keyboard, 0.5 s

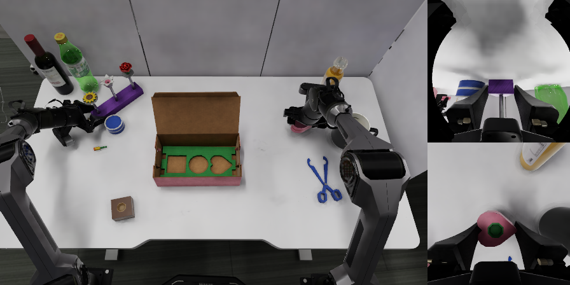R 287 807 484, 4 97 25, 98 1 -18, 65. L -385 830 527, 53 67 52, -69 -1 72, 54. Camera 853, 0 89 45, 100 0 0

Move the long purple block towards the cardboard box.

R> x10 L> x53
